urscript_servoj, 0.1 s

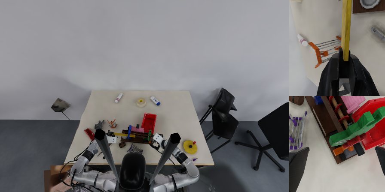R joints -65 -89 56 -21 70 22 25, 296 -105 141, 43 65 -62, 87 -47 12, 82. L joints -55 100 -55 -12 -13 4 -23, 335 237 129, 70 -20 -68, -69 8 -72, 11. Camera -49 -47 1061, 65 3 -76, 6 -100 1
servoj([-1.1406, -1.5532, 0.9788, -0.3585, 1.2292, 0.3901, 0.4338]) # right
rq_move(2) # right
servoj([-0.9545, 1.7488, -0.9652, -0.2081, -0.2279, 0.0734, -0.4012]) # left
rq_move(221) # left

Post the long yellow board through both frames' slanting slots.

rq_move(0) # right
servoj([-0.9666, 1.7344, -0.9619, -0.2491, -0.2072, 0.1342, -0.4065]) # left
rq_move(229) # left
